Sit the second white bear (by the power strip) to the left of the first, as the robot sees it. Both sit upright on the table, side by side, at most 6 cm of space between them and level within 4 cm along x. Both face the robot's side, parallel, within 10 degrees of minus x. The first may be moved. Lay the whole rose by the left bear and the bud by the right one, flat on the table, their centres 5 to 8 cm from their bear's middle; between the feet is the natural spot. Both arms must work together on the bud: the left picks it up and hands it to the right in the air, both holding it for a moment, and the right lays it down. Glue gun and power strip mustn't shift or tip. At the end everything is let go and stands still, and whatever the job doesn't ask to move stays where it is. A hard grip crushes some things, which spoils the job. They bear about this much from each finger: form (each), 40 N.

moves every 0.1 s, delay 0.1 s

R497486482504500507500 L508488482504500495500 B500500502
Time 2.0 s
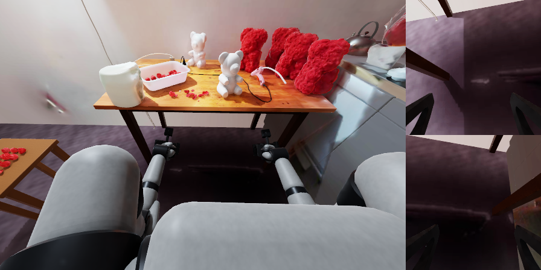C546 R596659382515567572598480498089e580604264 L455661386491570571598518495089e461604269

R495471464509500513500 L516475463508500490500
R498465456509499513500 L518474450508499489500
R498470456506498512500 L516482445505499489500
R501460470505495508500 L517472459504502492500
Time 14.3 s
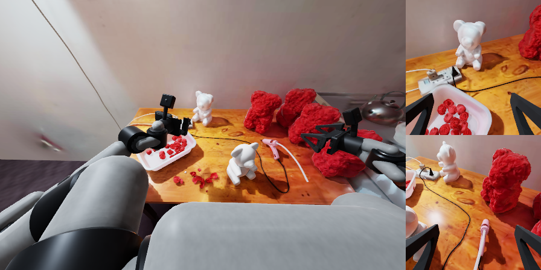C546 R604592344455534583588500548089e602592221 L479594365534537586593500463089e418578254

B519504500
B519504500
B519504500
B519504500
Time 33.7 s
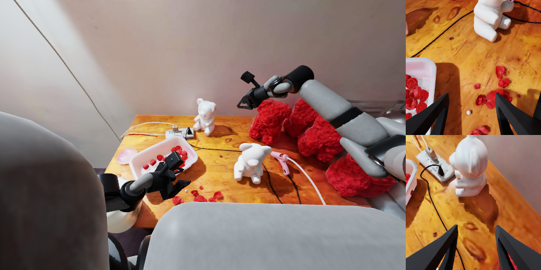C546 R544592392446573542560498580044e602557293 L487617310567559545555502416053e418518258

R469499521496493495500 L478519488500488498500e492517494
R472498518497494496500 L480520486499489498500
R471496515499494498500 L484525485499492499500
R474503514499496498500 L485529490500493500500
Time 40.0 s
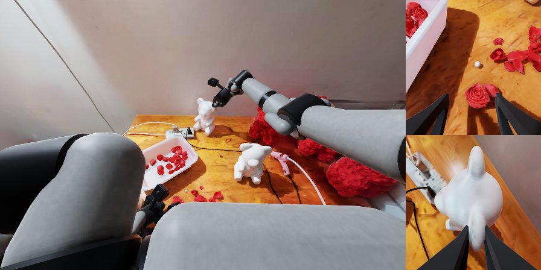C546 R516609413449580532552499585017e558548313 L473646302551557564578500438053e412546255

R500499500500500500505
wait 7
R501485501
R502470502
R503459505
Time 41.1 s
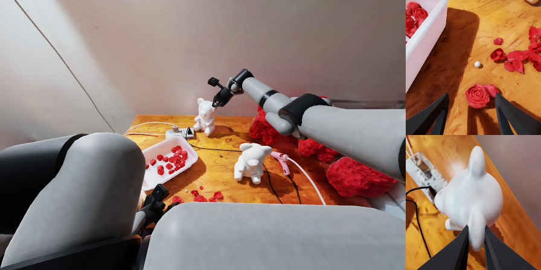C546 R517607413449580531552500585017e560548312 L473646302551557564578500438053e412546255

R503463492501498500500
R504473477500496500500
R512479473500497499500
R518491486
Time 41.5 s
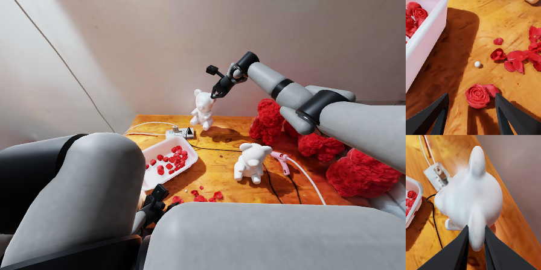C546 R514592407447580529547500588017e569545311 L473646302551557564578500438053e412546255

R514494484501499499500
R507491474500497500500
R508487468500496500500
R511493482
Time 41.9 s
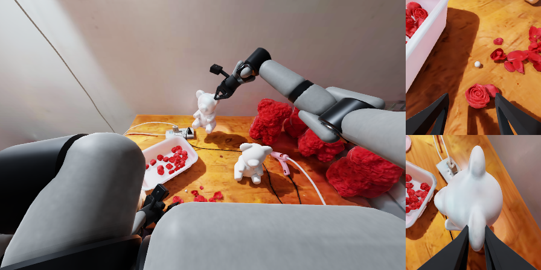C546 R518586395445580526543500590017e582547306 L473646302551557564578500438053e412546255

R511498480501498499500
R509501471500495499500
R510499465500494499500
R511500479
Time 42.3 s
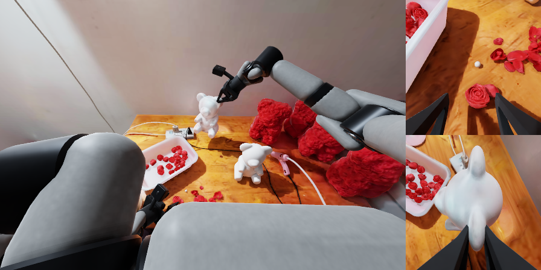C546 R520585386444580523537499593017e591547302 L473646302551557564578500438053e412546255

R510504479500497500500
R509506472500495500500
R510506466500494500500
R508504479501497500500 Le498501495
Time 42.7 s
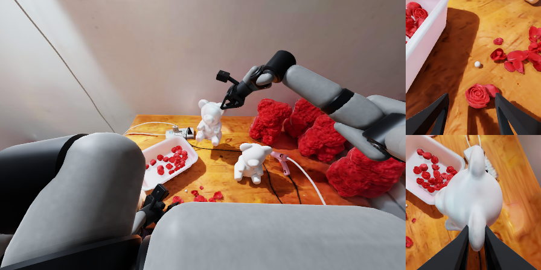C546 R523586372443580518530500595017e600548295 L473646302551557564578500438053e412546255

R507504479501497500500 Le498501495
R507503472501495500500 L501502493
R508503467501494500500 L500502494
R508504480501497500500 L500497505
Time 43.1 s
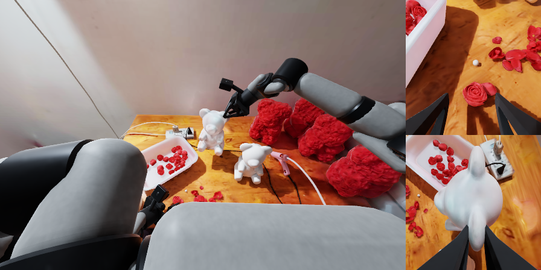C546 R524588361442580514524501597017e607548290 L473646300551558564579499438053e412547254

R507508482501497500500 L504503507
R507511477502495501500 L509512503
R506513473501495501500 L513514502501500499500
R507523482e510496485 L509510501
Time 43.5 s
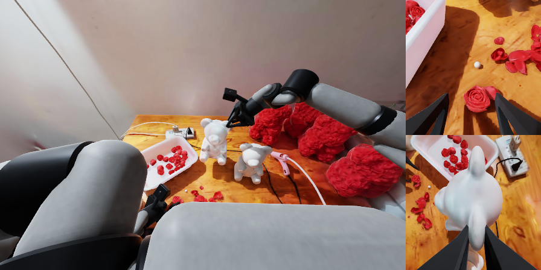C546 R526592351441580510517500598017e612548283 L474648303551557565578501438053e412549254

R504525491e505499491 L505507497
R503523494 L505503497
R503512501 L504501500
R502511501 L502501502
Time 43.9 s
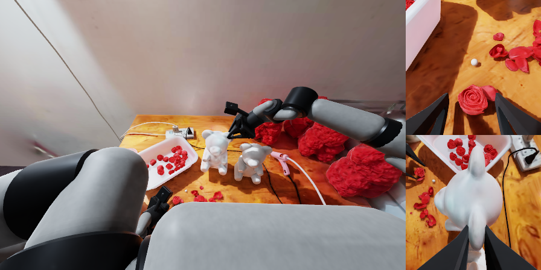C546 R527600345440580509516502599017e615548279 L475651303551557565578501438053e412554253

R502512502 L502501501
R502513501 L503501501
R502511501e500497500 L502501501
R502509503e500495500 L501501500
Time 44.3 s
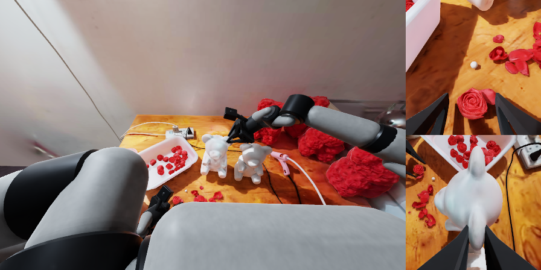C546 R527606344440580508516501599017e615550278 L476651303551556565578500438053e412554253

R504506505 L501502500
R502504506 L501502500
R503506505
R503507503 L501501500
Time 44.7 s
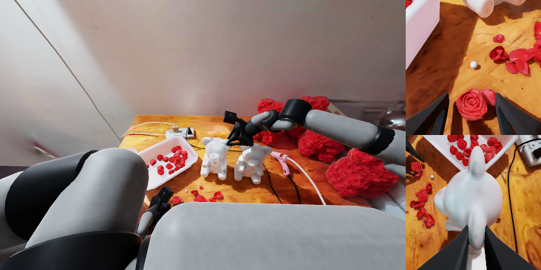C546 R527608344440580509516501599017e615549278 L476652303551556565578500438053e412555253

R502504503 L500500501
R502502504
R502502504
R502502504
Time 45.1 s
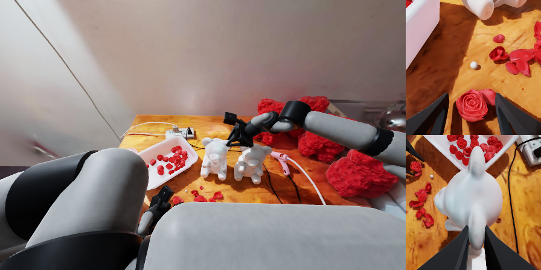C546 R527609343440579509516501599017e615550277 L476652303551556565578501438053e412555253

R502502504
R502502504
R503502503
R502502502
R502501502
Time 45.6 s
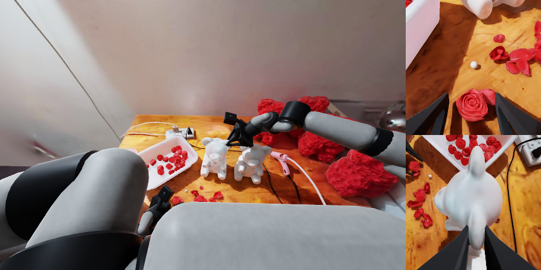C546 R527609344440579510516500599017e615550277 L476652303551556565578501438053e412555253

R502501501
R502501501
R501501501500500499528 L500500500500500500495
R501501501500500499528 L500500500500500500495
R500499500500500500518 L500500500500500500494
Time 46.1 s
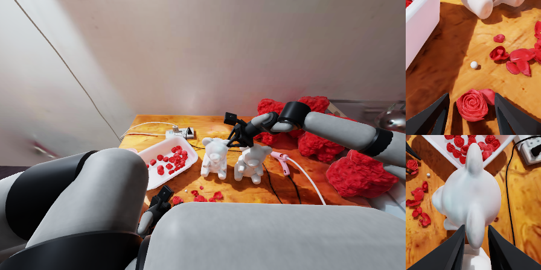C546 R528610345441580510517500599034e615550277 L476652304551556565578501438050e412555253

R498496499 L500500499500500500494
R498497499 L500499500500500500494
R498498500 L500500500499500500494
R499498500 L500499500500500500494
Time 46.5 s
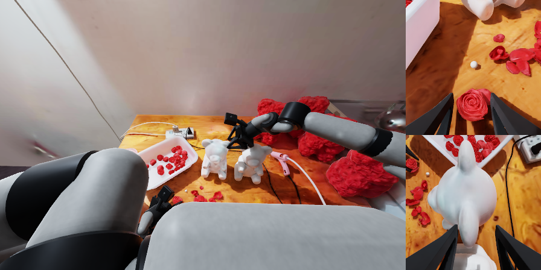C546 R529610345441580510517500599044e615550277 L476652303551556565578501438040e412555253

R499498500 L500499500500500500494
R499498499 L500499500500500500494
R499498499 L500499500500500500494
L500499500500500500494
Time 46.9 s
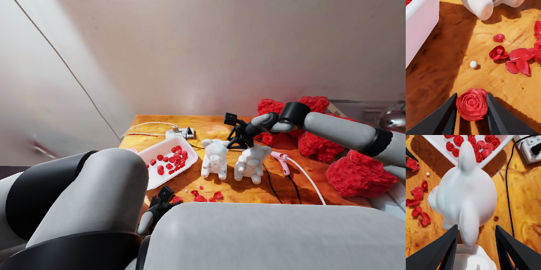C546 R528610345441580510517500599044e615550277 L476652303551556565578501438032e412555253

L500499500500500500494
L501499500500500500494
L500499500500500500494
L500500500500500500494
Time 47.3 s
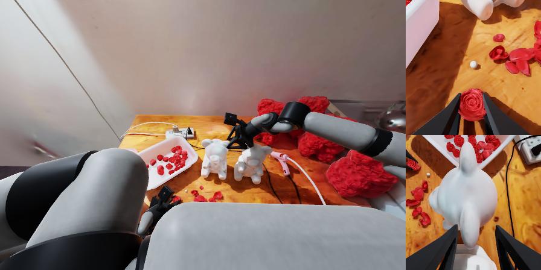C546 R528610344441580510516500599044e615550277 L476652303551556565578501438023e412555253

L500500500500500500494
L500499500500500500494
L500499500500500500494
L500500500500500500495
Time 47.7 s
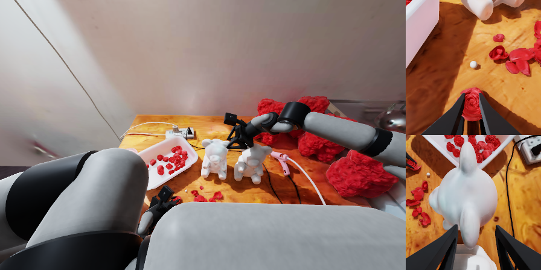C546 R528610344441580510516500599044e615550277 L476652303551556565578501438014e412555253

L500500500500500500495
L500499500500500500495
L500499500500500500507
hold
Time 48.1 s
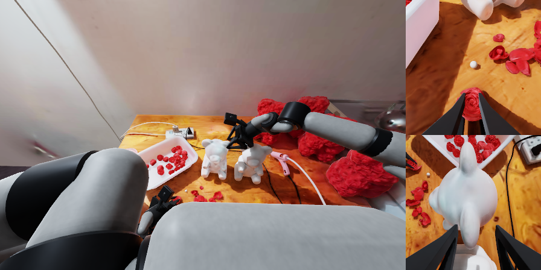C546 R528610344441580510516500599044e615550277 L476652303551556565578501438014e412555253

R506493500
R511486499
R514482498
R514481496
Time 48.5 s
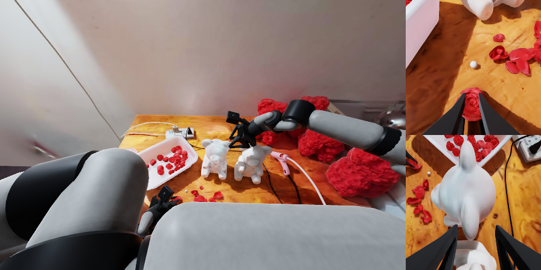C546 R531607344441580511518500598044e616547276 L476652303551556565578501438014e412555253

R513483491
R513484489
R514488483500499503500e509467479
R513490479501499507500e508463473
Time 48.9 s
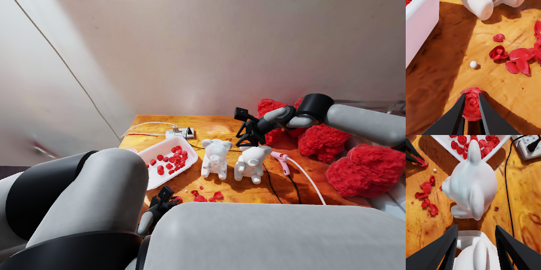C546 R536601340440580510517500599044e620539270 L476652303551556565578501438014e412555253

R515494479501501506500 L505486502
R514495480501501504500 L510472504500499500500
R509498481500500503500 L509469505
R509497481499501503500 L516485503498495499500
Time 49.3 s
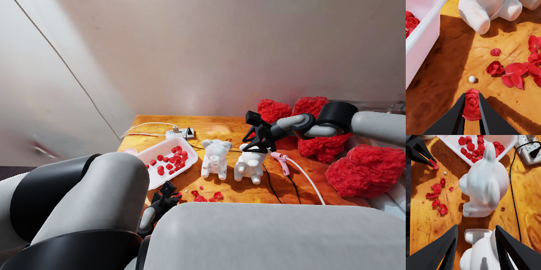C546 R540600332434575512517499599044e622528262 L479646307552555566578501437014e411554251

R505494490 L514495497498494500500
R506494488500500503500 L525495498498491498500e512533447
R505493486501499504500e498476491 L530500493495490498500
R511498483501500503500e497476487 L538501497496488497500e532549447
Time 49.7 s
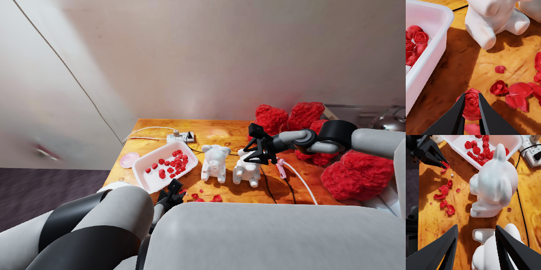C546 R538609325430571510517502599044e619529259 L482654313544556570584503445014e412573240

R513496488503501502500 L537501506498489497500
R513495489503501503500 L535497517501489498500
R508500490 L521494515502493498500
R505501488500500503500 L520494516502493498500
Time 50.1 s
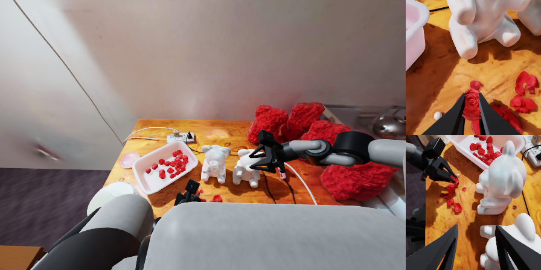C546 R545609319428568513519500598044e620523252 L498655312536557574590499456014e430591223

R505502484501499505500 L526498516501492500500
R508505481500500505500 L535496519500489499500
R510509480501501505500 L528501524501491499500e559530491
R512514477501501506500 L523508526501494498500
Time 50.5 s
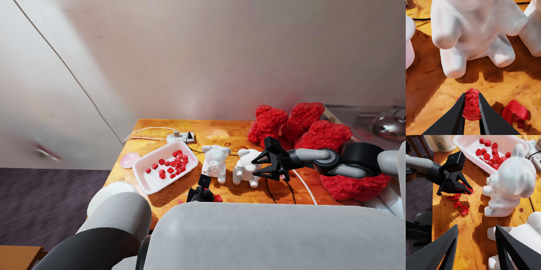C546 R545609312423562514517499598044e620521250 L509655319527557578594501467014e446602219

R512521477500501505500 L516517524500497499500
R510523481500500504500 L511516526e533514510
R505515489500500503500 L505506520e529509501
R503515492500500503500 L502500511
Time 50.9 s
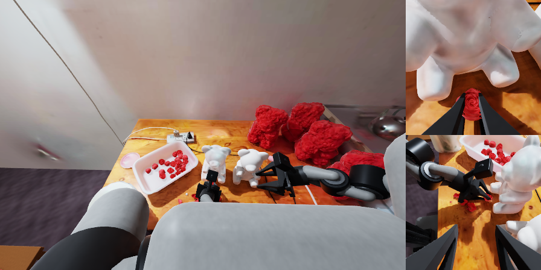C546 R549617305420558515519501598044e620524249 L514662327525557578595500469014e459608221

R501516492501500504500 L502503501
R502519491500500504500 L501503502
R501511494 L500501502e514500493
R500508496 L500500503e514500493
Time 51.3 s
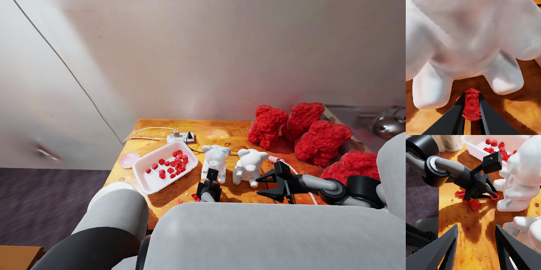C546 R549622303417554516519500598044e621528251 L514663327526557578595500468014e462609220

R500508497501499502500
R501509496 L501501500
R501509497
R501507498500500502500 L501500501
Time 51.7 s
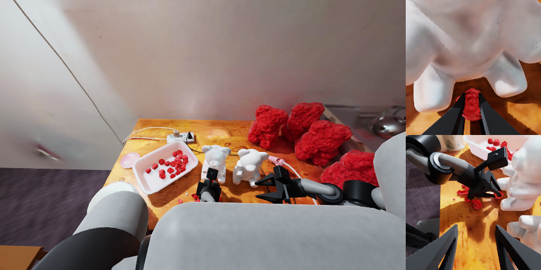C546 R549626301416552515518501598044e621531252 L514663328525557578595500469014e465609219

R501507498 L501501501
R502507498501500502500 L501501502
R501504499
R501502499 L500499502
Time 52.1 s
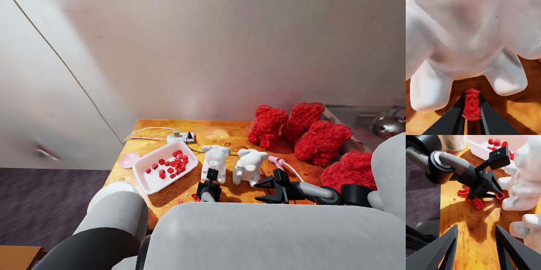C546 R549628300415550516519501598044e622534252 L514664328525558578595500469014e465609219

R501500500 L500498501
hold
L500498502
L500498502
hold
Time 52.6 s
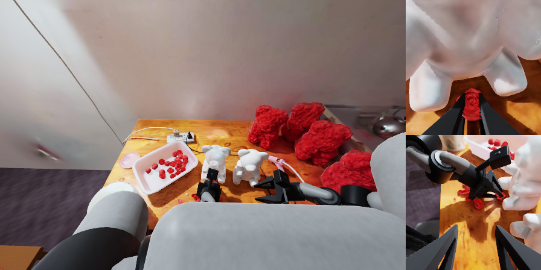C546 R549628300415550516519501598044e622534252 L514664328526557578595500469014e466609219

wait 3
L500500498
Re500499500 L500499498e494499502
L500499497
L500500495
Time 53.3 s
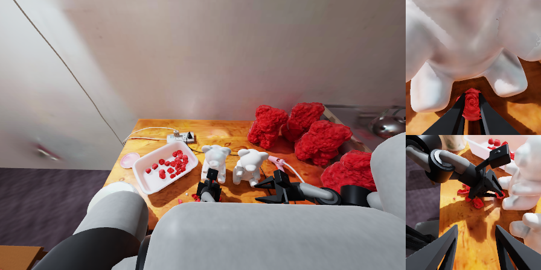C546 R549629300415550516518500598044e622534252 L514664328525557578595500469014e465609219

L502499493
L502499494
L502500495
L502499497
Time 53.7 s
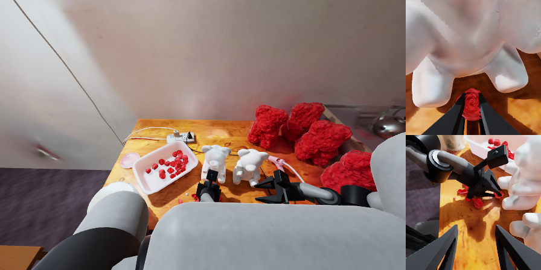C546 R549629300415550516518500598044e622535252 L514664327525557578595501469014e464609219

L502499497
L501499498
hold
hold
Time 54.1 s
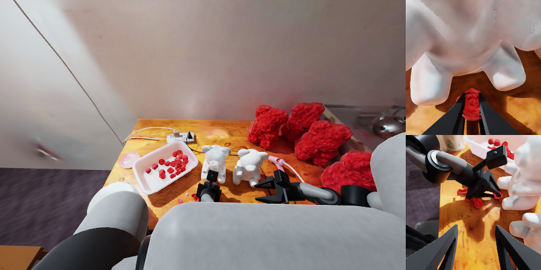C546 R549629300415550516518500598044e622535252 L514664326525557578595501469014e464609219

hold
L500499500499500500520
L500499500499500500520
L501500500500501500513
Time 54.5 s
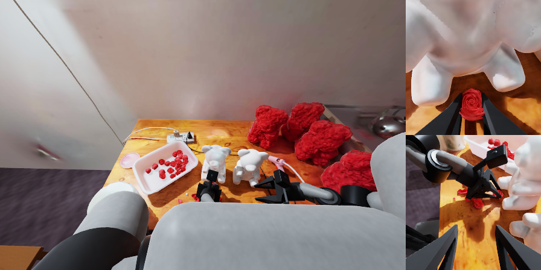C546 R549629300415550516518500598044e622534252 L514664327526557578595500469026e464609219

hold
hold
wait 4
L495490487
L490480475
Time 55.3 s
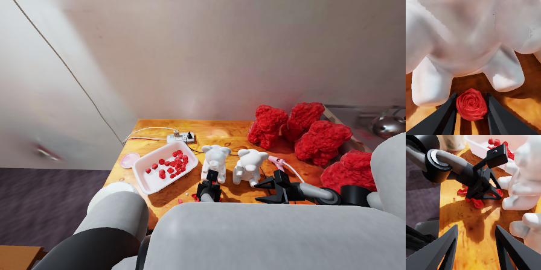C546 R549629300415550516518500598044e622534252 L514662325526556578595500468033e462607217

L486482473498503502500
L484492476496506504500
L486496487495511506500
L493498492494515507500
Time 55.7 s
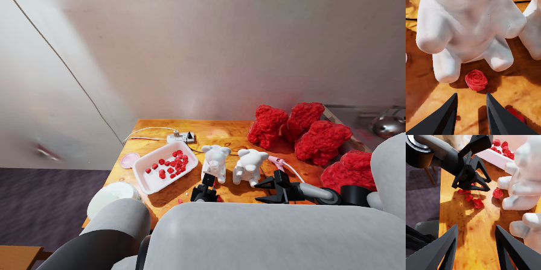C546 R549629300415550516518500598044e622534252 L509657317529560575593502462033e454603212

L493499497495516508500
L490495501496516509500
L490497500495516509500
L490497500495516508500e462485533
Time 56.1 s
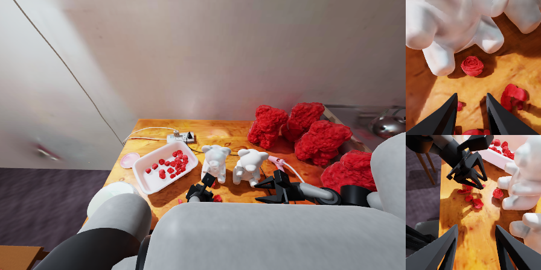C546 R549629300415550516518500598044e622534252 L507657314537569562581508442033e442600219

L489497500496516508500e458480540
L488496501496517509500
L488497500495517509500
L488497500495517509500
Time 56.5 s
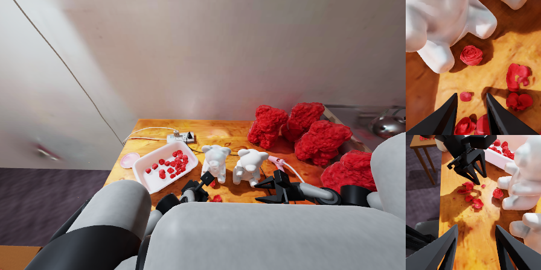C546 R549629300415550516518500598044e622534252 L503657314541578547565511425033e429593233

L488497500496516509500
L487497501496516509500e479471536
L487497501496516508500e481469537
L483497504496516509500
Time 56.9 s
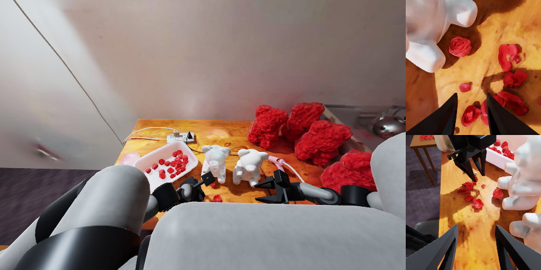C546 R549629300415550516518500598044e622534252 L500657311542585531544510411033e421584245

L486497504496516509500
L489497502496516508500
L486498502496515509500e495474527
L486497503496516509500e496473527
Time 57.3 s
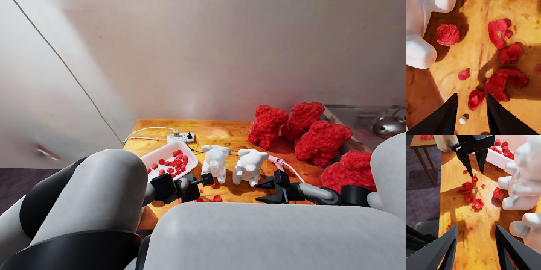C546 R549629300415550516518500598044e622534252 L495657310537592514521506403033e417575256

L489495508497516509500
L492495511498516508500
L499500504498511504500
L501503503500507502500
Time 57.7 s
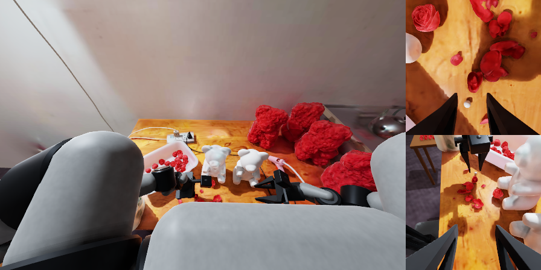C546 R549629300415550516518500598044e622534252 L490657310527596501500501400033e417568264

L501505502500505501500e503495510
L502505500499504501500e503495511
L500503506501504501500
L502501506501503500500
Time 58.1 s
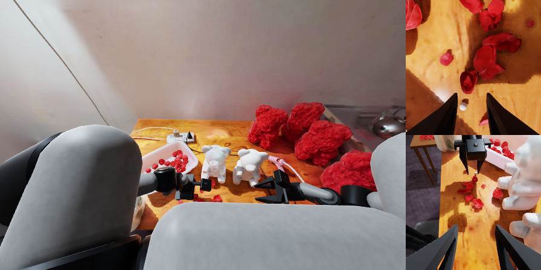C546 R549629300415550516518500598044e622534252 L489660309524597497493499400033e418567267

L503501502
L504499501
L503498502
L502498502
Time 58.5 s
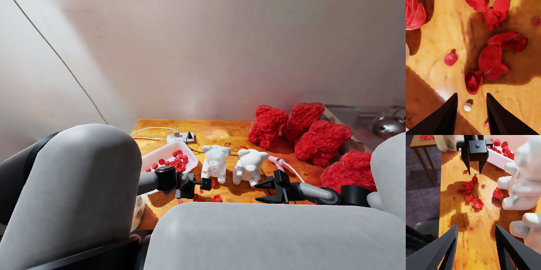C546 R549629300415550516518500598044e622534252 L490661310523597497492499400033e418567267

L502498502
L502498502
L502499501
hold
hold
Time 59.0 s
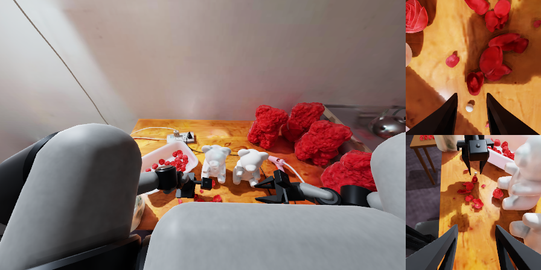C546 R549629300415550516518500598044e622534252 L490660310524597498492500400033e419567268

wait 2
L501504499
L502507497
L503508496
L504508495
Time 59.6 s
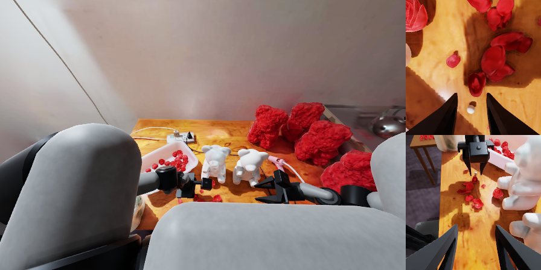C546 R549629300415550516518500598044e622534252 L490662311523597498491500400033e419568268

L503507496500501500500
L502506497
L501505498
L501505499
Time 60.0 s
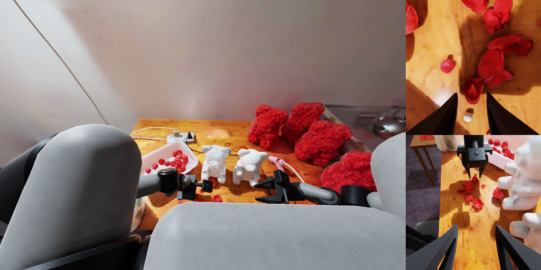C546 R549629300415550516518500598044e622534252 L491664310523597497490500401033e420570268

L501504499
L501502500
hold
hold
